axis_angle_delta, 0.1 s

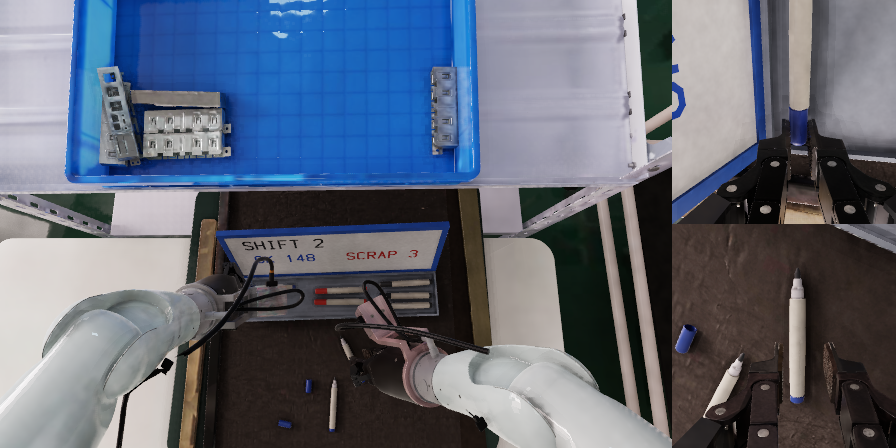R 385 14 76, 0 37 -93, 46 -82 -33, 23. L 499 233 78, 21 -4 -98, -98 -7 -21, 10. Camera 452 25 871, 22 6 -97, 5 -100 -5

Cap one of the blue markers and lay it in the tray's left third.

right position: -0.3 0.2 -0.2; rotation: 0.11 0.99 0.06 0.3; gripper: 2.4
left position: -0.2 -0.3 -0.3; rotation: -0.90 0.40 0.16 0.4; gripper: 0.0
